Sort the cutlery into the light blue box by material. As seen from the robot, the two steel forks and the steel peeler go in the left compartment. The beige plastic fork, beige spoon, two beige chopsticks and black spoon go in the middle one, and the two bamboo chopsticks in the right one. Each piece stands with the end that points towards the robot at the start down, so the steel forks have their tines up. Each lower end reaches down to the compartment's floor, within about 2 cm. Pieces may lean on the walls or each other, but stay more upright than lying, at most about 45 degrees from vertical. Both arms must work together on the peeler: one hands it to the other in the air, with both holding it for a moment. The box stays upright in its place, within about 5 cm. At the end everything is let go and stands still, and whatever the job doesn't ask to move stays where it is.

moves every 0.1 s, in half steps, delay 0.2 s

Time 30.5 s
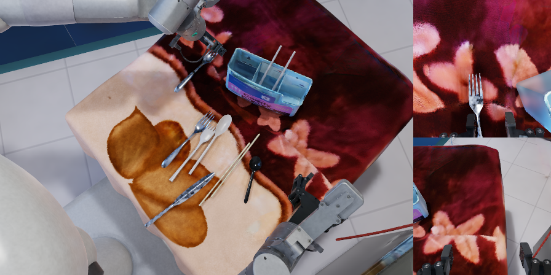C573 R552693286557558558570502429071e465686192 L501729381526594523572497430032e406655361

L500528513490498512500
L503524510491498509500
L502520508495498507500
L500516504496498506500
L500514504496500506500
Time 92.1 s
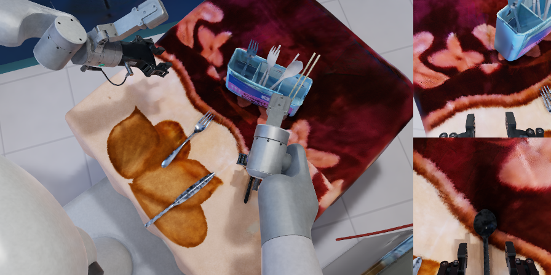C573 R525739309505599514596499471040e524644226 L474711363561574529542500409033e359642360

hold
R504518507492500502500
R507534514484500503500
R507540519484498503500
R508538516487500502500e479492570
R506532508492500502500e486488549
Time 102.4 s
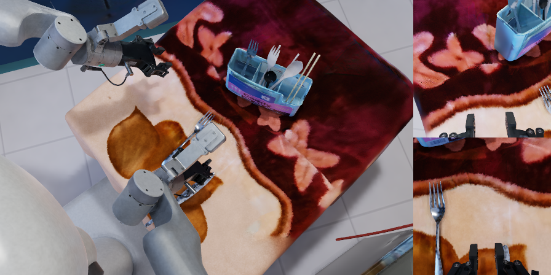C573 R494731309541581541568503427018e510667214 L474711363561574529542500409033e359642360

R462516450480508514500
R480506454481504507500e556412575
R474510457485502510500
R476510474491500509500
R479510475493502508500e505484515
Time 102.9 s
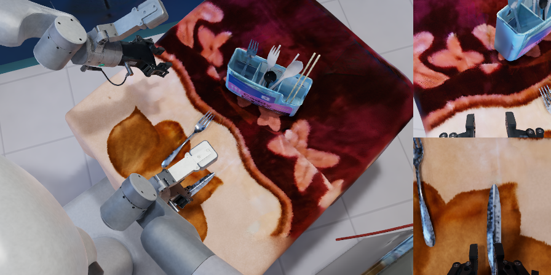C573 R483736296529592525563501422018e519653224 L474711363561574529542500409033e359642360

R478510473491504509500e508478521
R481506480492502506500
R481506485494500505500
R483506484495500504500e505482520
R484506486495500504500e508474525
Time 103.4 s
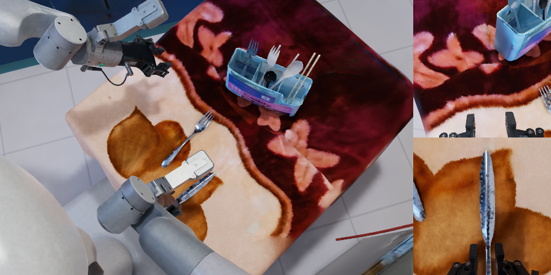C573 R479738290524596518561500421018e521651227 L474711363561574529542500409033e359642360

R494502492496500502500
R491504491497500504500
R488506488497502504500
R489506487495502504500e503484516
R492502493e504482518
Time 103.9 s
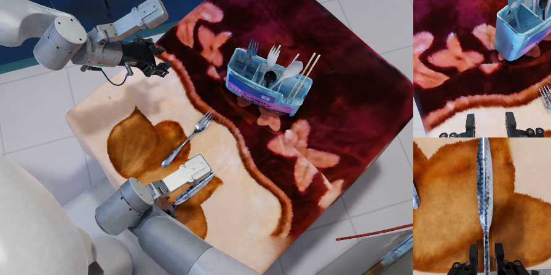C573 R476739287520597515560500420018e521648229 L474711363561574529542500409033e359642360

R504498503
hold
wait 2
R498526501
R498554501
R498556496
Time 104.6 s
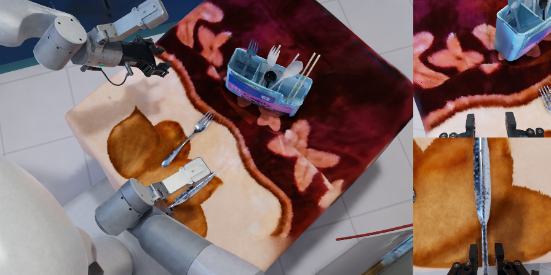C573 R475741287519597514560500420018e521647231 L474711363561574529542500409033e359642360

R500546496
R499526498
R498516496
R498510501502498499491
R500510500499498498491e499496512
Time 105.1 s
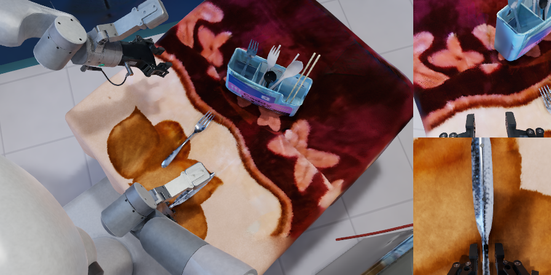C573 R475750287519597513560499420018e519651232 L474711363561574529542500409033e359642360

R499506498499500498486e499494512
R500502500500500500492
R502502499500500500494
R501502497500500500494
R501502497500500500494
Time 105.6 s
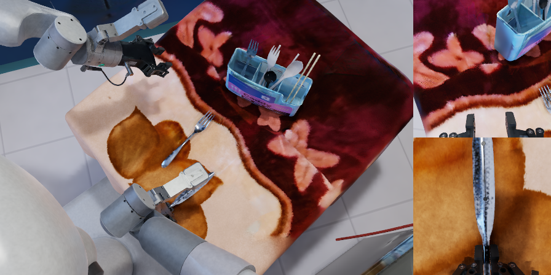C573 R475751287520597514560499420008e519650233 L474711363561574529542500409033e359642360

R501482497
R501462497
R501448502
R501446506
R500466504
R500488504
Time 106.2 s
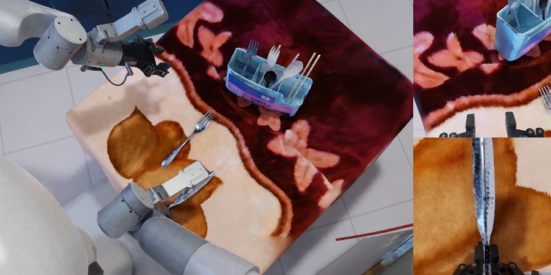C573 R475743286520597513560499420008e521647232 L474711363561574529542500409033e359642360

hold
hold
R513486518514496493494
R526472539529492486494
R529468541532488484494
R531468541531488482494e509468509
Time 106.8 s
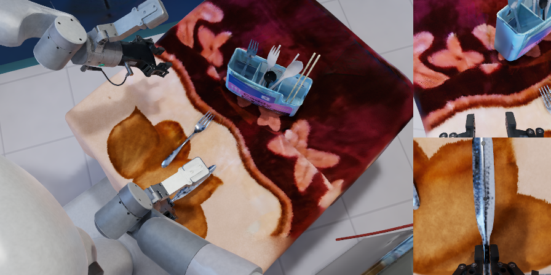C573 R478739291524594524562504422008e522644232 L474711363561574529542500409033e359642360

R532468538531490482494e508472512
R530466543533488482494
R528470540534488483494 L516488483497510490500
R530470539531488482494 L531478467495520480500
R532472538531490482494 L534476461495522476500
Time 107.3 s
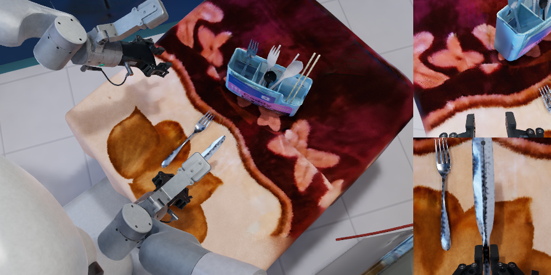C573 R485730302533577554572516432008e524640232 L475710362564572526539498408033e359641360

R534470541533490482494e500522464 L533476462495522476500
R533472540531490482494e500532451 L533478462495522476500
R535476534531492485494 L532480465495522476500
R533472540532490484494 L533480462495522476500
R533474540531490482494e492532461 L533478464495522476500
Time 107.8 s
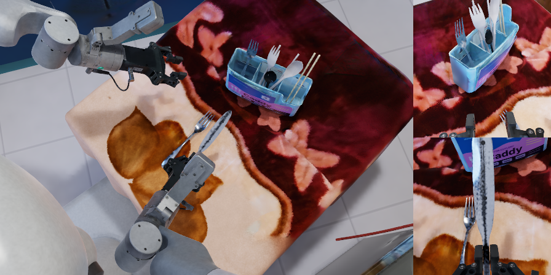C573 R493722313537551577581523446007e524644226 L485703352583555508517487402033e358640360

R532474538533490482494e490540456 L534478461494522474500
R536476533532494484494 L533480464494522474500
R533476535529492486494 L532482465494520478500
R525478532524492486494e488528484 L527484473496516482500
R519482526521494488494e486530480 L523484478497514484500
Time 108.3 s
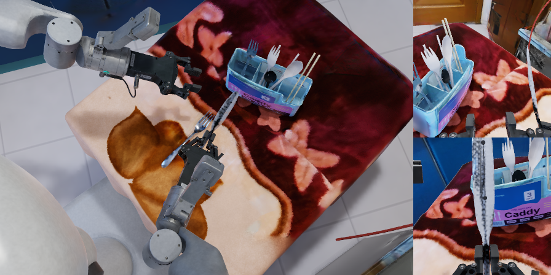C573 R501714323534521592589524461007e522650220 L494696342593535487494481402033e360644360

R514494511511500495494 L513494489498508492500
R512492510509498496494 L511496490499506494500e505518493
R509488514511496495494 L512492488498506492500e505520493
R510490515511496495494 L512494488498506492500
R507490514509498496494e488520488 L509494491499506494500
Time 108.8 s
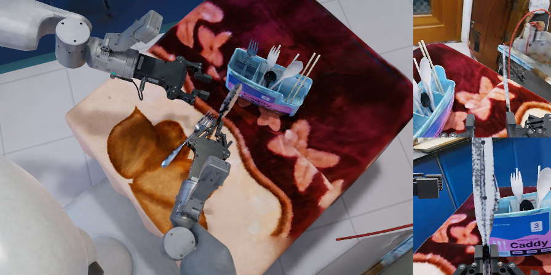C573 R504711327532507595592522468007e520654218 L498694338594525479483481403033e362648359

R506490513509498496494e488522484 L510494493499506494500
R510496506509500496494 L510492493499504494500
R511494508509498496494 L509494491499504494500
R504494509505498497494 L507496492497504495500
R503496505e493510490 L504500498
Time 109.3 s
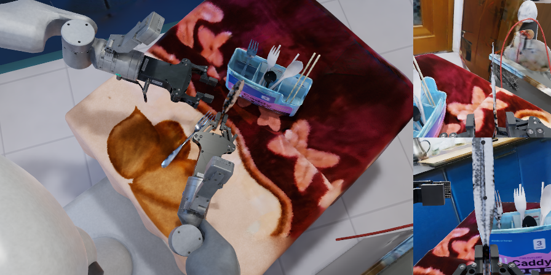C573 R506709330529498596594520472007e518657217 L500692335594520474478481404033e364651358

Re494510487
hold
hold
hold
hold
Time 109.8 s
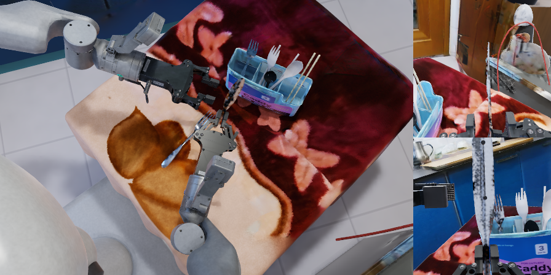C573 R506708331529497596594520472007e517658217 L500692335594519473477480405033e365653358

L519504493
L534506488
L537506489
L521504497
L516504497
L516506497
L517504494
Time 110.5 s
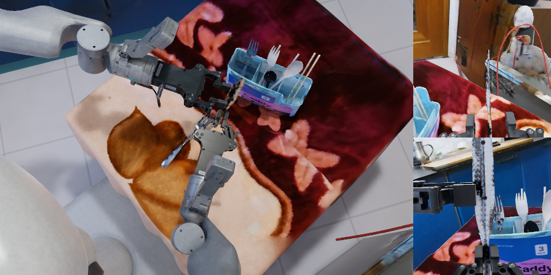C573 R506708331529497596594520472007e517658217 L507693333595518473477480405033e370656358

L516504497
L514504497
L514504497
L513504496
L510504497
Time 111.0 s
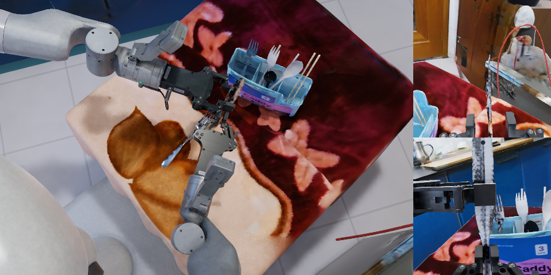C573 R506708331529497596594520472007e517658217 L511694332594518473477480405033e373659357

L504504500503500501467
L501502502503500501467
L500500500500500500478
hold
hold
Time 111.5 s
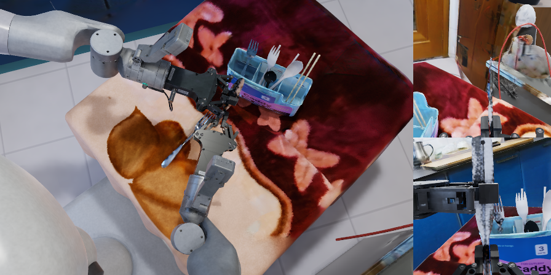C573 R506708331529497596594520472007e517658217 L512694331594519473477481405004e374660357

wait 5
R500500500500500500516
R500500500500500500516
R500500500500500500513
hold
hold
hold
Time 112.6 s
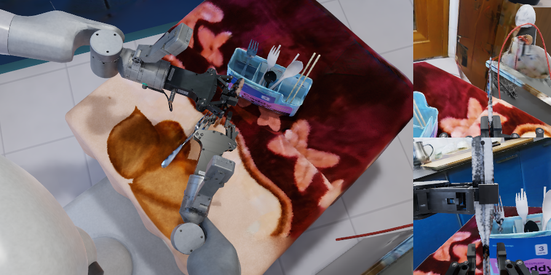C573 R506708331529497596594520472022e517658215 L512694331594519473477481405004e374660357

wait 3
R492502470
R485502443
R481508425497500504500
R487506455e492506448
R507506454485506505500e500490440 L502494513504486498496
R522502440475510508500 L505488524506472495496
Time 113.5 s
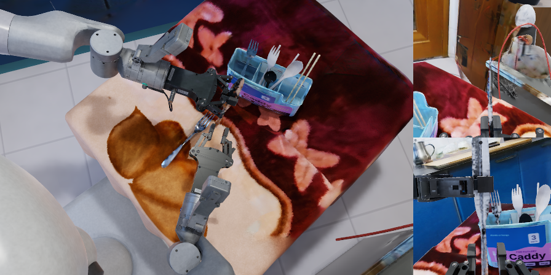C573 R504709320529497596594520472022e518656208 L512694331594519473477481405004e374660357

R521498452481508507500 L503488514505480496496
R524496466481508507500 L501488515505478496496
R533500464471510510500 L504484527508468494496
R544496458467512510500 L504482522508466494496
R543492461469512509500 L504482522508466494496
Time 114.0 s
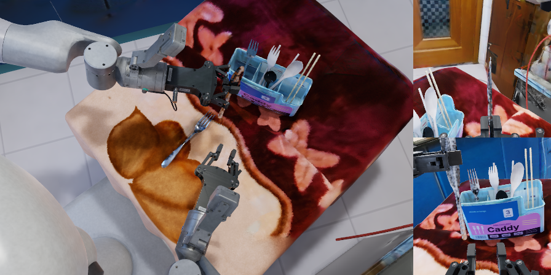C573 R510711309536521591590519460022e520649195 L513691338599515498500488401004e374662354

R541492460469512509500e501454453 L505482524507464492496
R541492460469512509500e497458453 L505482524507464492496
R543490461469512510500 L505484524505466493496
R544490463469512510500 L505484529506466495496e527544460
R544488463470512508500 L507490537508464494496e533544457
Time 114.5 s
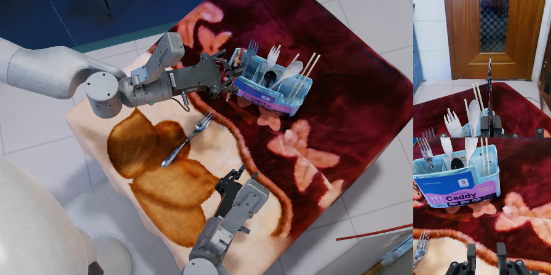C573 R521712297542551575583512445022e522637185 L514686346595508532532494405004e378670348

R544488463470512508500 L508492545508464494496
R540490467472510507500 L512500556506470495496
R538488473476510505500 L515506566505474496496
R528490480482508504500 L511508564505478497496
R516492492492504502500 L506530544504486498496
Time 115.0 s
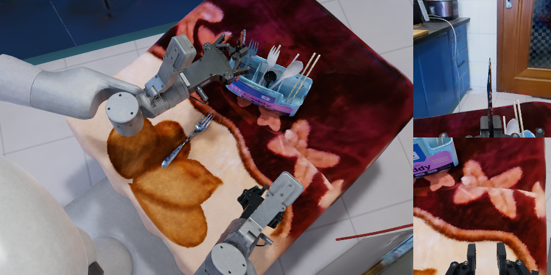C573 R531712287544572553576501435022e522629181 L517685359582501557557498418004e386678341

R506496499 L501554533502492499496
L496560524502494499496
L494564510e501516475
L492572502
L489568501
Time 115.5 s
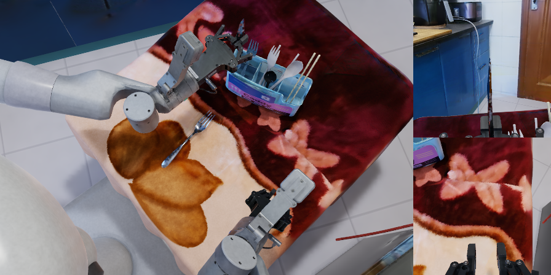C573 R533711286544575550575500434022e522628181 L517695366577497563563498422004e390680338

L495562507494500505496
L499558507490502507496
L499550512492500506496
L499530507
L502524508493498504496
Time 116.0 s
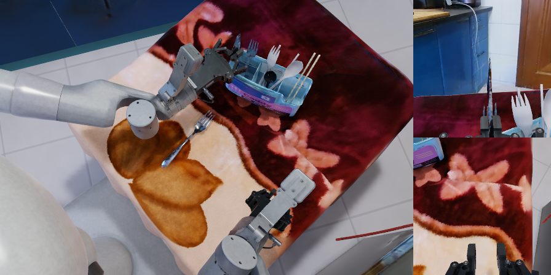C573 R533710286544575550575500434022e522628181 L516711368578503563563496422004e391682334

L503524512489500505496
L504520513491500504496
L503514512494500505496e501504493
L503514510494500505496
L501514506495498503496
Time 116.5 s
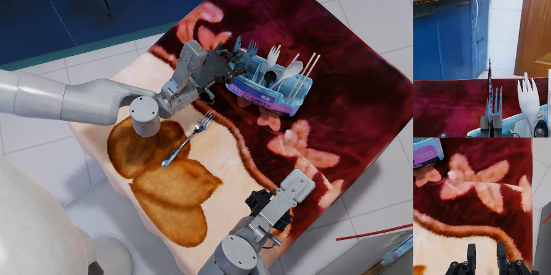C573 R533710286544575550575500434022e522628181 L517716370577511562563493423004e392682334

L501514506495498503497
L504516507493500504496
L502508508
L500502504
hold
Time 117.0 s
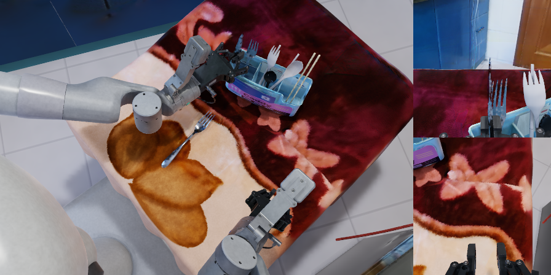C573 R533710286544575550575500434022e522628181 L518719371577515562563491423004e392683333

hold
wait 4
L499500503500500500530
L501500502500500500530
L500500500500500500523
L499500498500500500506
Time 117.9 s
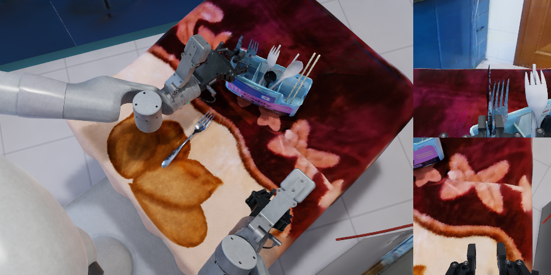C573 R533710286544575550575500434022e522628181 L518719371577516562564491423027e392683333

hold
hold
hold
L480490481
L456482464
L446480453
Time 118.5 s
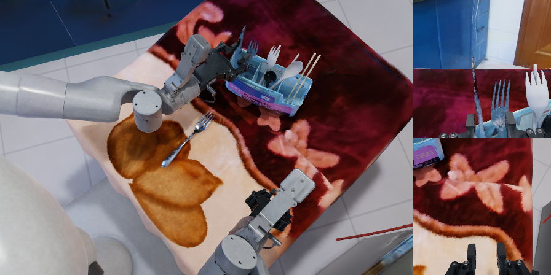C573 R533710286544575550575500434022e522628181 L516718370577515562564491424032e390683333

L464488467
L466496463486508509500
L459502453477512516500
L466504459473514518500
L482512469471514518500
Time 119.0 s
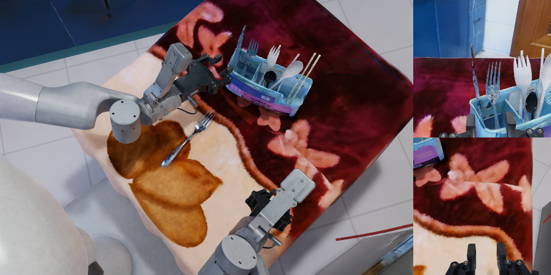C573 R533710286544575550575500434022e522628181 L505716360578525557561488422032e380681334

L491510478471514518500e478488511
L491510478473516518500e485490510
L489512478473514518500
L490514480472514520500
L494510478471514518500
